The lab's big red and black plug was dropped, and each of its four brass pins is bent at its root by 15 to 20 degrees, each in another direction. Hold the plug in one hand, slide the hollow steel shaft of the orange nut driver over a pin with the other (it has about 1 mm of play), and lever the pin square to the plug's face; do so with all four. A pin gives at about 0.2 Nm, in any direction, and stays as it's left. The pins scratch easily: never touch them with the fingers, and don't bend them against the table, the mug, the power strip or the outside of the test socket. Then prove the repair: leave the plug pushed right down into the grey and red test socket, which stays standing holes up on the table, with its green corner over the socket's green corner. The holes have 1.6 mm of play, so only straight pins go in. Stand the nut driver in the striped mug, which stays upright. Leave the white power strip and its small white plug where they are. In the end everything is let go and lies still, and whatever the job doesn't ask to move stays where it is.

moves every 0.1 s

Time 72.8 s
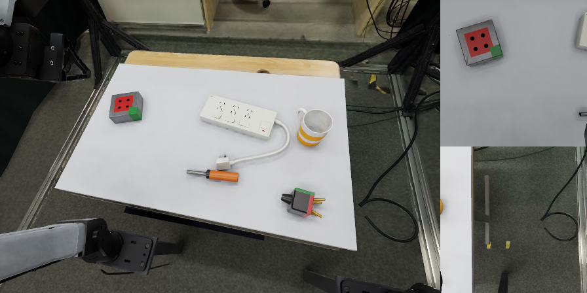C564 R600566288510588546598498481098 L425567318510589544598497483098

R490508496500492500500
R480517493501484500500
R471523489501477501500
R465519490504473501500
R464517493505471501500
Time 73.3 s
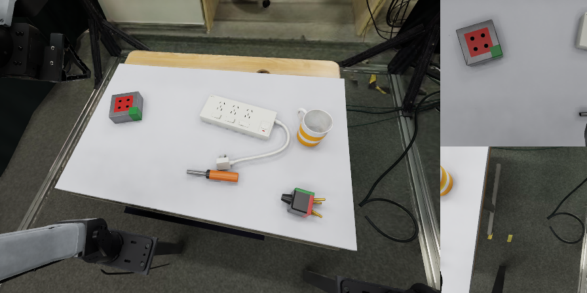C564 R594575284501589545600499499098 L425567318510589544598497483098

R463518494505470501500
R463520494505469501500
R463520493505469502500
R463520492505469502500
R463519492505470502500
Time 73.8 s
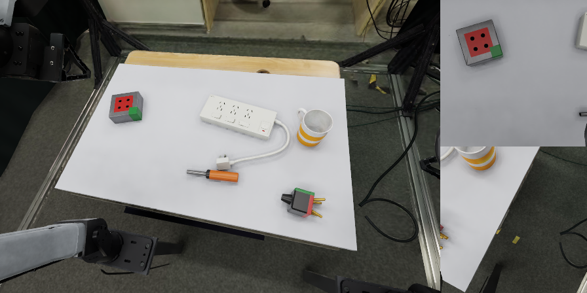C564 R582585280485588544594500533098 L425567318510589544598497483098

R462519491504470502500
R462520491504470502500
R463520490504470503500
R463521489504470503500
R463520488504470503500
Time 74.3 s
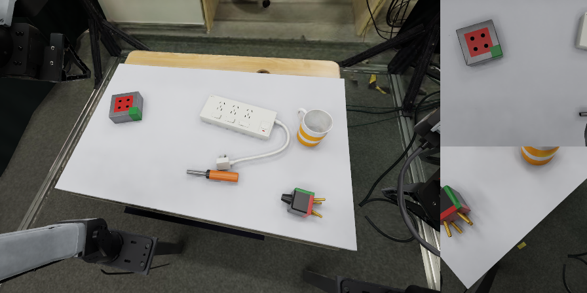C564 R570595276471588538579500561098 L425567318510589544598497483098

R463520488504470503500
R463520488504471503500
R464520488503471504500
R463522488503472504500
R464523489503474504500
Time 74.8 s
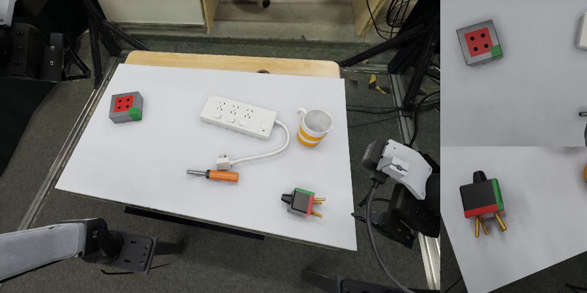C564 R557606271457587525550499587098 L425567318510589544598497483098

R471519492502480504500
R476517497502487504500
R480514500502492504500
R481515500501494504500
R484513501499496504500
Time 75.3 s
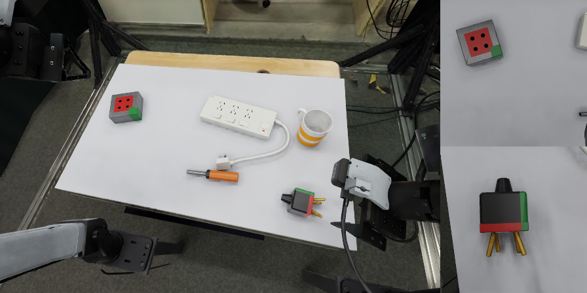C564 R550613270453586521536497593098 L425567318510589544598497483098

R487510501499498504500
R488508500499498503500
R489507498499498503500
R490507497498498503500
R491508497497499503500
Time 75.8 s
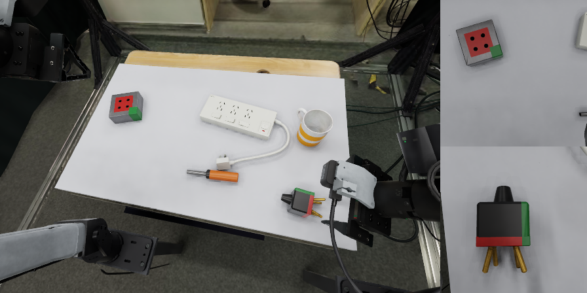C564 R546617271452585521533496594098 L425567318510589544598497483098

R491508497497499502500
R492506496497499502500
R494503496497499502500
R496502495497500502500
R497502495497500502500
